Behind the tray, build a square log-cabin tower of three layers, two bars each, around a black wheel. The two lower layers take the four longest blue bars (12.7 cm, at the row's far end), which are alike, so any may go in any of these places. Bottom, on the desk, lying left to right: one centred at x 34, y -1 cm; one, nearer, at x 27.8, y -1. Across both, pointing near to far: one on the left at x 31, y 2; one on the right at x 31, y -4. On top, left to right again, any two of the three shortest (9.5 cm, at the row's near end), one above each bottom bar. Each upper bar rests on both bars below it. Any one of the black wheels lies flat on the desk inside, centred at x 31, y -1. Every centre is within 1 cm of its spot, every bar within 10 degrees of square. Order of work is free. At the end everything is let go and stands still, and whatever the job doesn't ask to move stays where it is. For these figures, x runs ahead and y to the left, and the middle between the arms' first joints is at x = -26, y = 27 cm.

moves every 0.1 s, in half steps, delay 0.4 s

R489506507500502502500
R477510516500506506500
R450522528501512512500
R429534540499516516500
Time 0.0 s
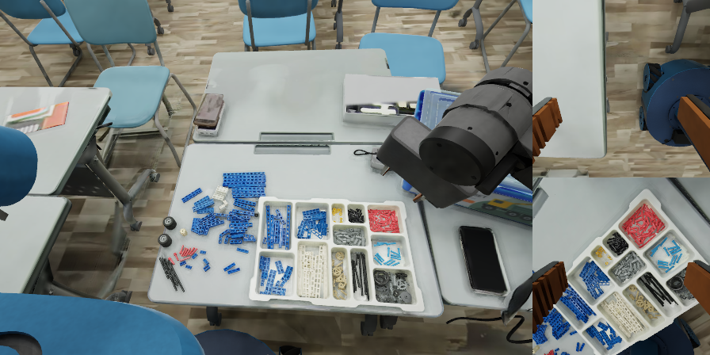C555 R557623328503596526567518428068 L344632324502600498600498498068

R412544549499518518493
R402548556500522520493
R398550557500520520495
R398550555500520520500
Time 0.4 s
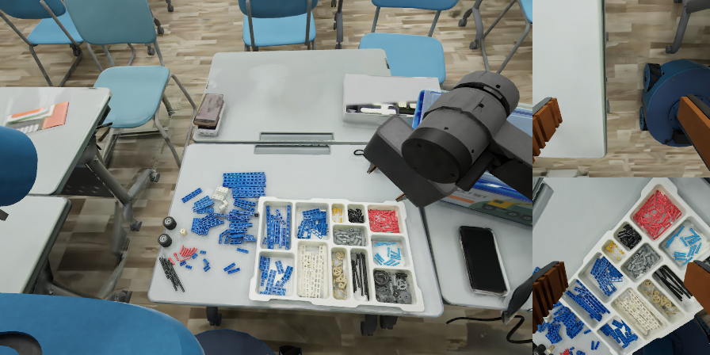C555 R547628333497597526559522422068 L344632324502600498600498498068

R398550555500522522500
R398550557500522522500
R398550557498520522493
R396550555500520522493
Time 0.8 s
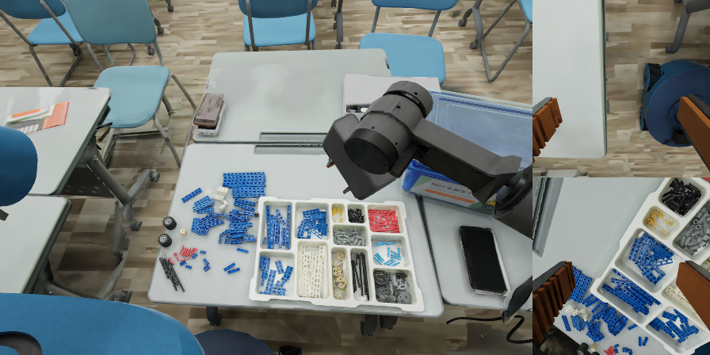C555 R529638344488596527543529414059 L344632324502600498600498498068

R398550555500522520495
R398550555500522520500
R400550552500520520500
R408548548499518518500
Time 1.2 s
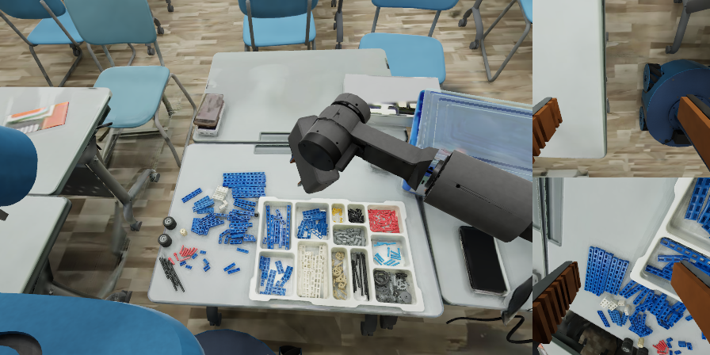C555 R508649356477593529522534409053 L344632324502600498600498498068

R438544527499510510500
R467542509
R485528507
R497514508
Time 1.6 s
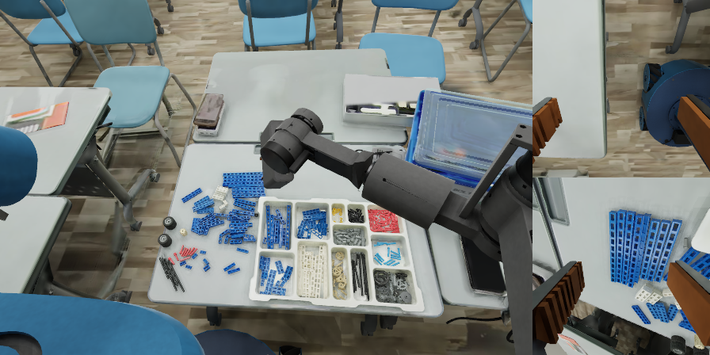C555 R487661368469589534501536407049 L344632324502600498600498498068

R500504506
hold
R500496502
R500496502
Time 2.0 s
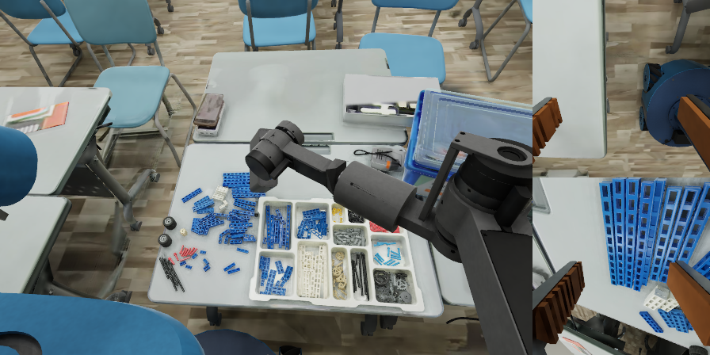C555 R481669371467588534497535406049 L344632324502600498600498498068

hold
R497504508504500502490
R495510516506500501490
R494516521506500500487
R490516523506498500489
R490516519506498500491
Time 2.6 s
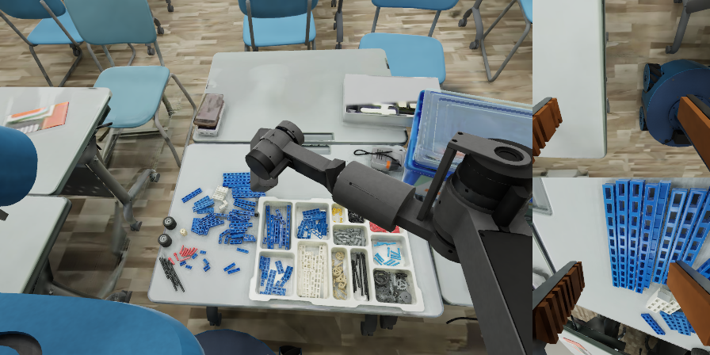C555 R480669371467588534497536407045 L344632324502600498600498498068

R494516519506500500493
R497512512
R499510506
R498504502
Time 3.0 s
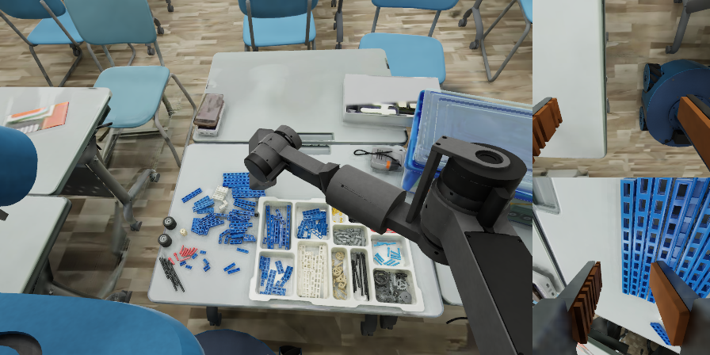C555 R479673376467586538498540408025 L344632324502600498600498498068

R498500500
hold
hold
R499504514
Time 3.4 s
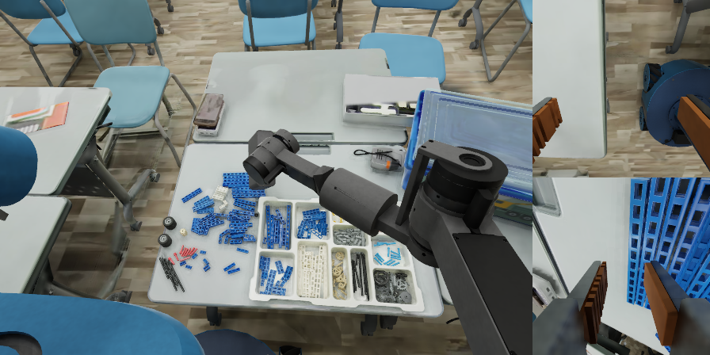C555 R479675378467585540499542409021 L344632324502600498600498498068

R496510526
R492520525
R492524521
R493516511
R494510500
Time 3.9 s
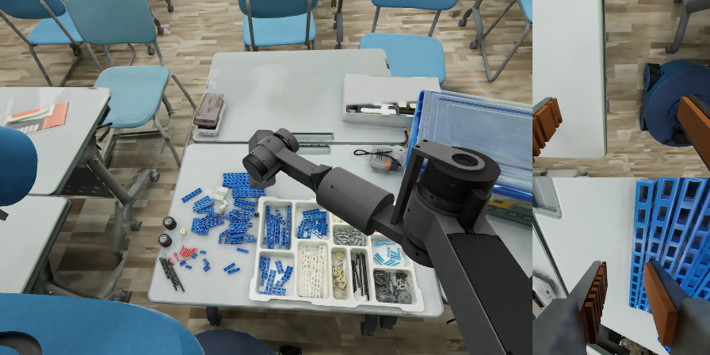C555 R479677380467585540499542409021 L344632324502600498600498498068

R512506503498500500500
R529502506
R542500501494502500500
R558502501492502501500
